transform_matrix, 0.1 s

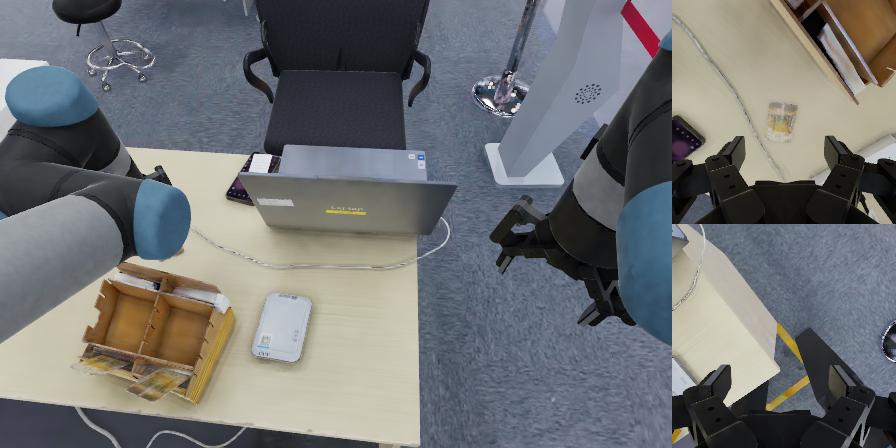R 322 -244 320, -1 -1 -100, -64 -77 1, 85. L 505 327 172, 16 11 -98, -61 79 -1, 71. Camera 112 -34 719, 58 4 -81, 5 -100 -1
right matrix: 0.772 -0.636 -0.009 0.322 -0.636 -0.772 -0.009 -0.244 -0.001 0.013 -1.000 0.320; gripper: 0.085
left matrix: -0.778 -0.607 0.164 0.505 -0.597 0.795 0.107 0.327 -0.195 -0.014 -0.981 0.172; gripper: 0.071

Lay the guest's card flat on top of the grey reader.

left matrix: -0.869 -0.460 0.180 0.536 -0.451 0.888 0.094 0.343 -0.203 0.001 -0.979 0.132; gripper: 0.069
